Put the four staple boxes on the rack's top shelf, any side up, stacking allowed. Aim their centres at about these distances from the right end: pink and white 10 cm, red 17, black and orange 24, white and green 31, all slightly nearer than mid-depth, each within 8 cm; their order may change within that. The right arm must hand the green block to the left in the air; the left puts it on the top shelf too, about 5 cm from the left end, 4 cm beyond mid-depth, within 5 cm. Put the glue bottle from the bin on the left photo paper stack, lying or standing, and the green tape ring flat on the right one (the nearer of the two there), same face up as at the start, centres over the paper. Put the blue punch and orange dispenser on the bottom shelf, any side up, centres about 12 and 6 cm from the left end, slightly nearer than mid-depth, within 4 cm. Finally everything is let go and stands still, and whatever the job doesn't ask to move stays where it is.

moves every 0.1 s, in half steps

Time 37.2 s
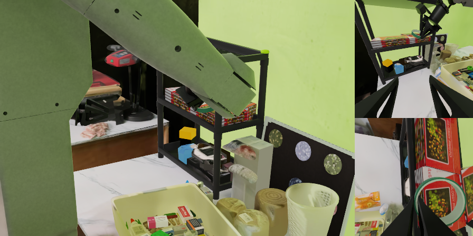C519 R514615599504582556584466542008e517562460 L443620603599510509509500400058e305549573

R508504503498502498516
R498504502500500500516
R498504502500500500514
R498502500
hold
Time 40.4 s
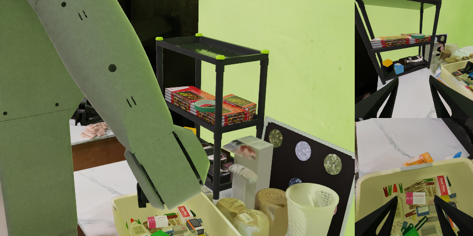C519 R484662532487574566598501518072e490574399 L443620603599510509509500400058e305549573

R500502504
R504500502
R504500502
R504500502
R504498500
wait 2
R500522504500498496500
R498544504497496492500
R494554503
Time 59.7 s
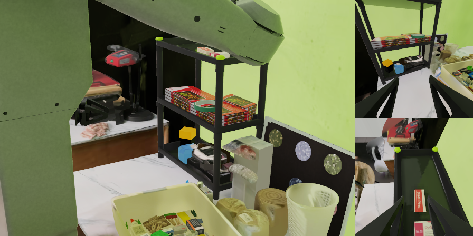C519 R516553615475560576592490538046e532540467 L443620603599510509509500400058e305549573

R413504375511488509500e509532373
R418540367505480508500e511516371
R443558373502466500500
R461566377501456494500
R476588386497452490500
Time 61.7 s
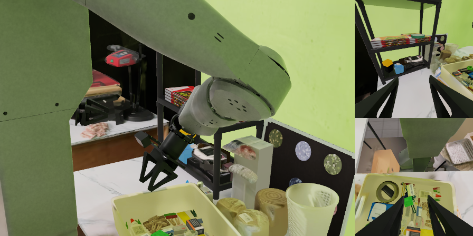C519 R479640509444577470450498587046e525554429 L443620603599510509509500400058e305549573

R477602448498470496500e446564499
R472602460494484501500
R479566488
R497538506
R507514513e484516503
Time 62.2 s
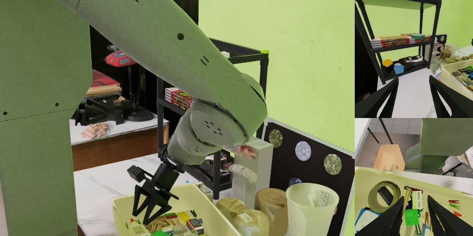C519 R475658502448576462441501581046e517563429 L443620603599510509509500400058e305549573

R503504510e488512499
R494502503
R490504495
R494502501
R498500504
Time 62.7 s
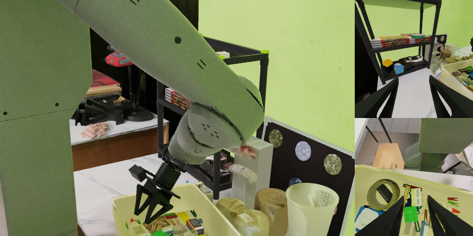C519 R475658503448577462441500581046e516565429 L443620603599510509509500400058e305549573

hold
hold
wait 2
R494526497
R489550491
R485560493
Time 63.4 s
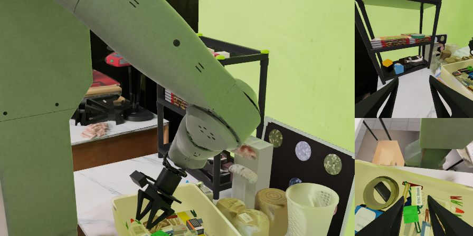C519 R476664503449577462441501581046e514566431 L443620603599510509509500400058e305549573

R481554492e464532505
R488542499e468528503
R490534499
R492528497
R498520500
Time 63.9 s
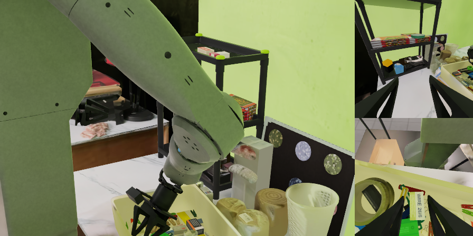C519 R473674501448576461441501581046e508572432 L443620603599510509509500400058e305549573

R500516502
R498512502
R496506502
R496502502
R498500502502500500472
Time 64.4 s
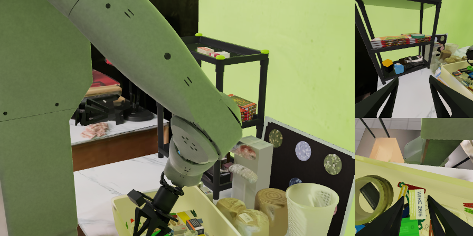C519 R474675502449577462441501581040e508572433 L443620603599510509509500400058e305549573

R498500502502500500472
R496500500500500500484
R498500498500500500491
R498500500500500500491
R498500500500500500491
R500490500
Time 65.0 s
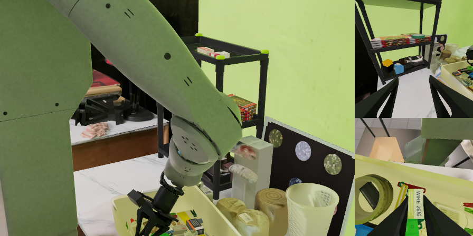C519 R474675502449577462441501581028e508572433 L443620603599510509509500400058e305549573

R500478500
R506454501
R514438501
R524426502
R526422504
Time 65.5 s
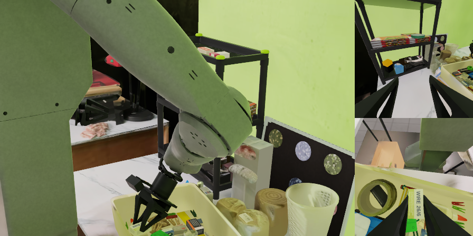C519 R474663502449577461440500580028e512569430 L443620603599510509509500400058e305549573

R516450505
R510482501
R506500499
R500502496
hold
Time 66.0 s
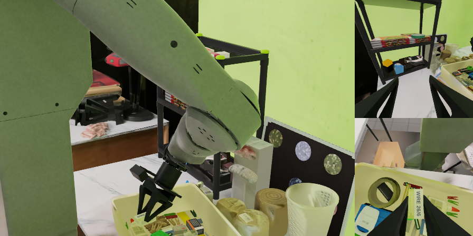C519 R476658503449577462441500580028e515566428 L443620603599510509509500400058e305549573

hold
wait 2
R504478500
R506454501
R508414527502508502490
R523388550502516502490
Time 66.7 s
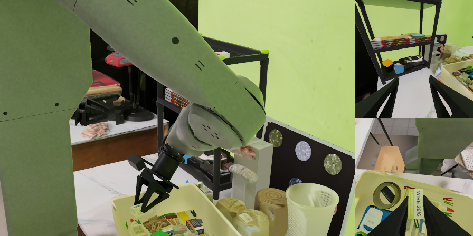C519 R475648504446576463443501582028e517563428 L443620603599510509509500400058e305549573

R526386590504528504490e548454526
R518400613504536504490e542460544
R515410623504538504490
R509410628505538508490
R501414622505538508490
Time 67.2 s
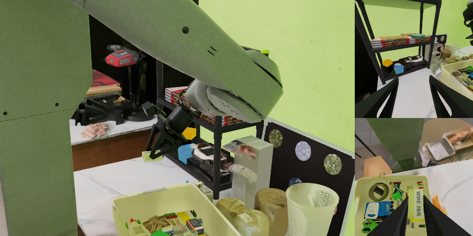C519 R480623532434574484473497596028e525556436 L443620603599510509509500400058e305549573

R502416618503538508490e517482551
R502414618503538508490e517482551
R511412624503538506490
R511406628505540506490
R505412622505538506490
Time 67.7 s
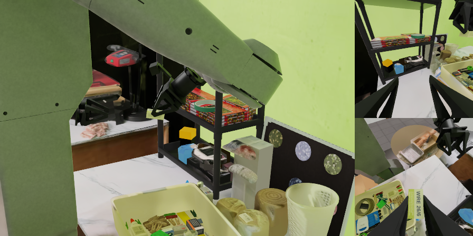C519 R481603560428569509509496600028e527553448 L443620603599510509509500400058e305549573

R500414618503538508490
R500414618503538508490
R503410620503538508490
R503408622505538508490
R501408622505538508490
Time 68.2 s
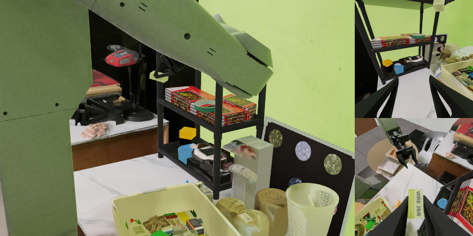C519 R484582589432564536543496590028e525553462 L443620603599510509509500400058e305549573

R499410621503538508490
R498410619503538508490
R499408621503538508490
R505416624503536506490
R509424628500532504490
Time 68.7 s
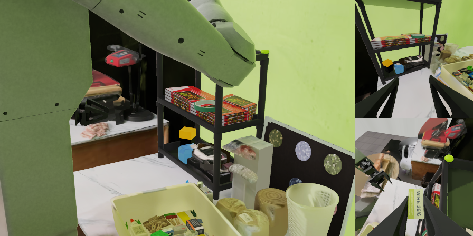C519 R487562619445561557572499570028e519551481 L443620603599510509509500400058e305549573

R528452630496524500490
R546476630493518495490
R569508620491510489490
R574526610489502487490
R557546577485500487490
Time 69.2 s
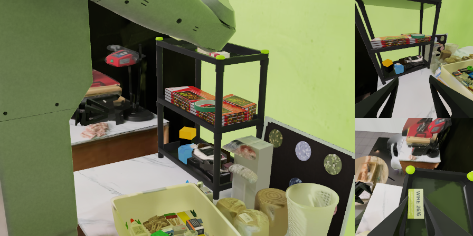C519 R500563645454568558579501562028e512538506 L443620603599510509509500400058e305549573

R541558559485500485490e463440580
R517544531491500491490
R497520514
R492510505
R498512502
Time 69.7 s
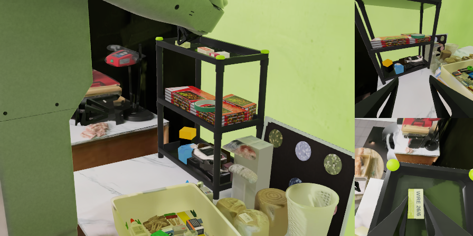C519 R503571651458574553579499562028e507532515 L443620603599510509509500400058e305549573

R504508500500500500517
R502502500500500500517
R502500500500500500513
hold
hold
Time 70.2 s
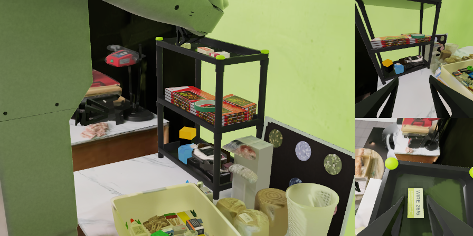C519 R503572651458573553579500562042e507532515 L443620603599510509509500400058e305549573

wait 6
R500488500
R500474500502500502500
R491446493508500505500
R484424481511500507500
R461430443515502511500
R442452413515502511500
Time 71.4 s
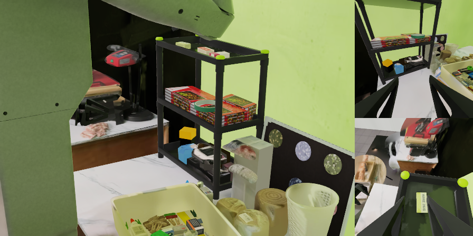C519 R498556647455566560578498562042e513535507 L443620603599510509509500400058e305549573

R425486378513500513500e545588370
R425514358509500511500e536592358
R449540350505500506500e531582353
R464560347500498502500e527570353
R487582353496498498500e524554357
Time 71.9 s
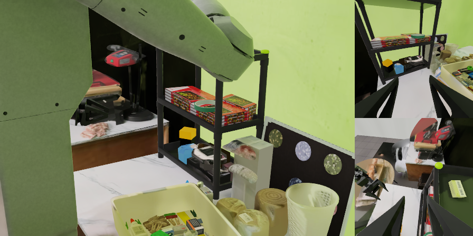C519 R485560619450560562577498564042e520551480 L443620603599510509509500400058e305549573

R500598359492498495500e520540364
R506604367492500495500e517530370
R509598375492500495500
R508590381493498495500
R508586387493498493500
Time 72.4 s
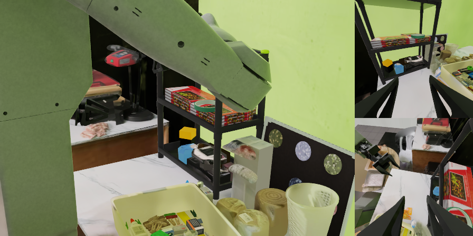C519 R485583589452566557576499565042e523557451 L443620603599510509509500400058e305549573

R506586387493498493500
R506588385491498493500
R506588385492500495505
R506588387493500495505
R504588387493498495500
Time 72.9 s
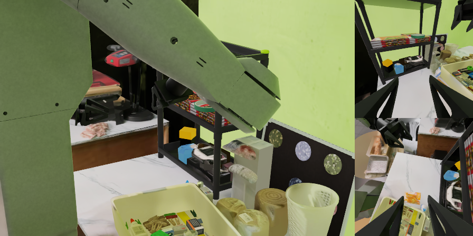C519 R486605563454572552574499567047e522558427 L443620603599510509509500400058e305549573

R504588385492498495500
R506586385493500493500
R506584387493500493500
R502586383492498495500
R502586385492498495500
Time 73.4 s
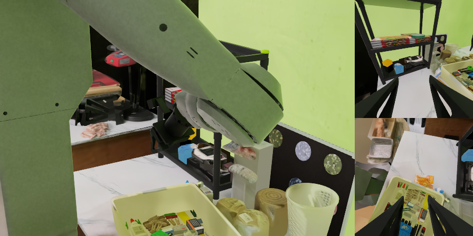C519 R486626535457577546572499569047e518554406 L443620603599510509509500400058e305549573

R504584387493498495500
R504586387493498493500
R505592393493500495500
R505596401492500495500
R503592438494500497500
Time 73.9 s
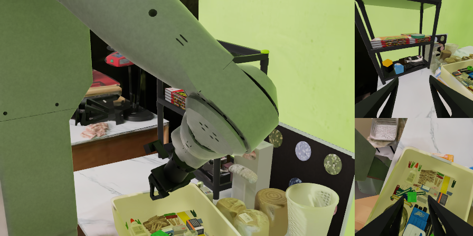C519 R487648510459582541571500571047e513552393 L443620603599510509509500400058e305549573

R502584472
R500558498
R493536509
R497514508e488514505
R501504506e490510501
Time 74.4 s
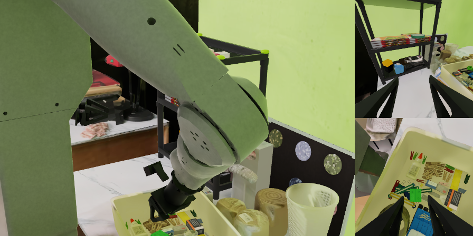C519 R487659508460582541571499570047e510555395 L443620603599510509509500400058e305549573

hold
R494502497
R494502499
hold
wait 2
R494524499
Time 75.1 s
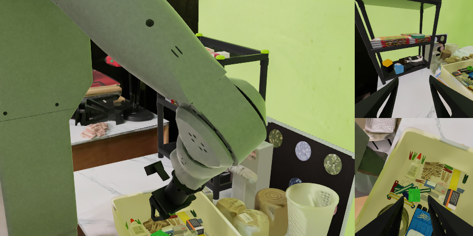C519 R487659508460582541571499570047e509556395 L443620603599510509509500400058e305549573

R488548497
R486558497
R486554499
R494542505
R500534504
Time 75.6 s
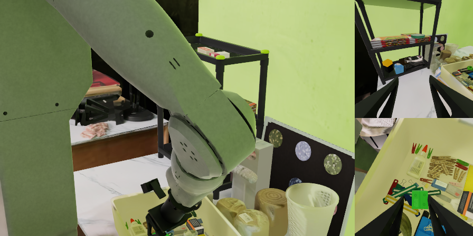C519 R485671507460582540571500571047e507561398 L443620603599510509509500400058e305549573

R500524504
R502520504
R500516504
R498512502
R498506502
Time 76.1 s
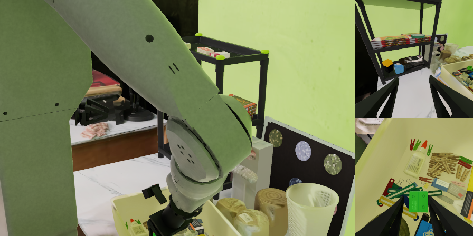C519 R485675507460582540571500570047e506563400 L443620603599510509509500400058e305549573

hold
R500502502500500500477
R500500502502500500477
R500500504502500500488
R500500502500500500492
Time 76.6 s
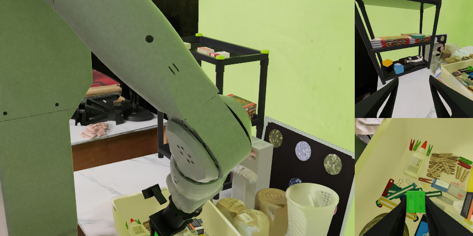C519 R485675508460582541571499570033e506563400 L443620603599510509509500400058e305549573

R500500500500500500492
R500500500500500500492
R500490500
R500478500
R508454501
R514436499
R524426496
R528420502
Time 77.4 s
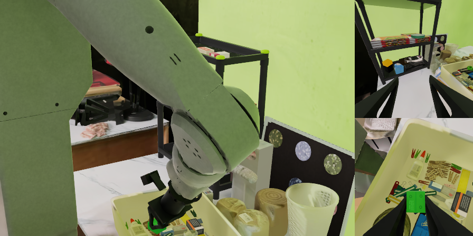C519 R485664508459582541570500571033e508559396 L443620603599510509509500400058e305549573

R516450501
R506480499
R506500495
hold
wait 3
R502476500 L505496493504504498500
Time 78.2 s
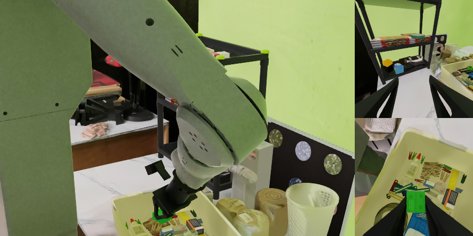C519 R488658508460582541571499571033e510555394 L443620602599510509509500400058e305550573

R506454501 L511494485506506497500
R506414526503508510490 L526486472511512493500
R518388549506518520490 L535480461515516491500
R515394577511528529490 L542474454517518488500
R504418586511532537490 L542474456517516488500
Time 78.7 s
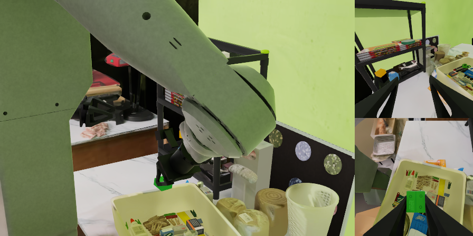C519 R490636519453572551580510560033e512552393 L449617594600504498498511401058e308553573

R492438587510534541490 L542474454519516488500
R478444588508532543490 L542474454517516488500
R480440588510532541490 L542474456517518488500
R488438591512534541490e466550527 L542474458517518488500
R492438591510536541490e460554528 L542472456519518488500
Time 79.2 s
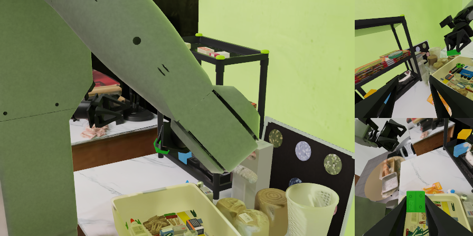C519 R489620541450548572586537536033e507561399 L459612583598497483484528405058e313559573

R484444588508534543490 L544472456519518488500
R476444586510532543490 L542474454517518488500
R479442586510532541490 L540474458517516488500
R486450573509526535490 L535476465515514491500
R485458562509520529490 L529480469511512493500
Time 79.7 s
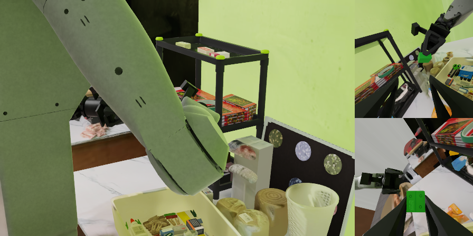C519 R486606561458526587575564518033e497573406 L468607573595493468474542413058e319564572

R492472541504514518490 L520486480508508495500
R496484526501510512490 L513492487506504495500
R499490512503506506490 L505496493
R502496504 L502498496
hold
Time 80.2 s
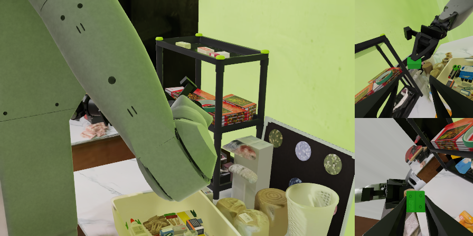C519 R484603565461521590571569514033e493576410 L470605570593492465473546415058e321566572

hold
hold
hold
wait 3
L525498490498502500500
L543498482
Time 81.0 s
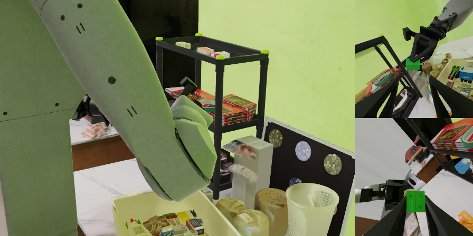C519 R485603565462521590571569514034e493576410 L472605568593491464471546416058e322567572

L551496483
L543494490
L524500494
L518504494
L518506494
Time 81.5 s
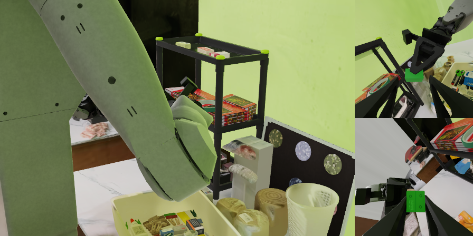C519 R485603565462521590571569514034e493576410 L480603566593490464472545415058e328572571

L520506494
L518500496
L516502497
L516504495
L516506495
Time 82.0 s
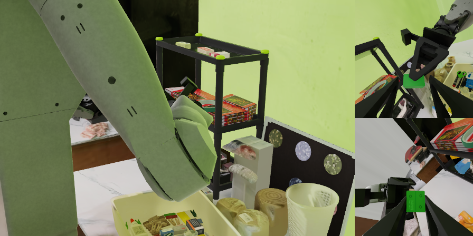C519 R485603565462521590571569514034e493576410 L484602564593490464472545415058e331574570

L512506497
L506506499500500504468
L502506500498500504468
L500504500498500502481
L500504500500500502491
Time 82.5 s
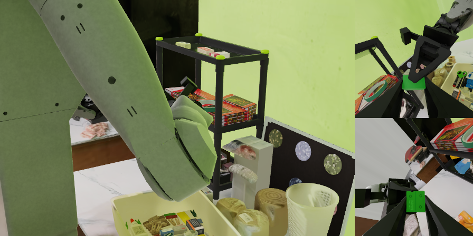C519 R485603566462521590571569514034e493576410 L485603564593491464472545415035e332575569

L500504500500500502491
L500504500500500502491
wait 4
R498500500500500500522
R498500500500500500522
R498500500500500500516
L500496502
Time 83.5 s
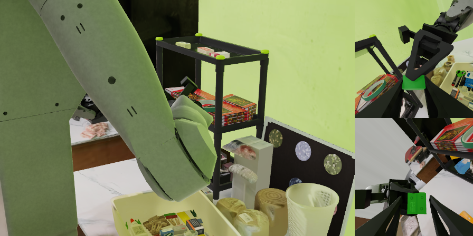C519 R485603566462521590571569514053e493576409 L485604564593492464471545415035e332575570

L498496502
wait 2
R505498488
R512496475
R521496446498498496500 L490496505
R529496423495496494500 L479492510
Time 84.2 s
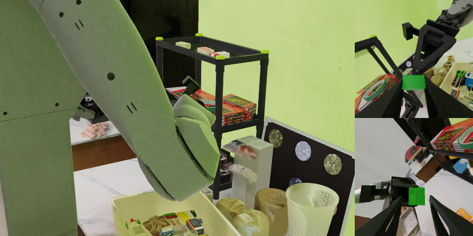C519 R487602560462522590572568514053e495574405 L484603564593492464471545416035e331574570

R509522419484486481500 L461480532496494502490
R488550427475478468500 L450468547494490505490
R467564441471472462500 L466450575487480513490
R466554457473472462500 L488438595482470520490
R470554460474474460500 L503422604482466520490
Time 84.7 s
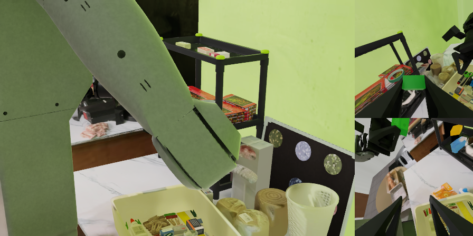C519 R481615543455551573585550517053e501565397 L478592583598498482484533407035e321564576

R472556458474474460500 L505420602482466520490
R468556457472472460500 L503424600480468522490
R472558456472472460500 L503428600480468520490e491468535
R475552464474474460500 L505426600482466520490
R473552466475474462500 L505424602482466520490
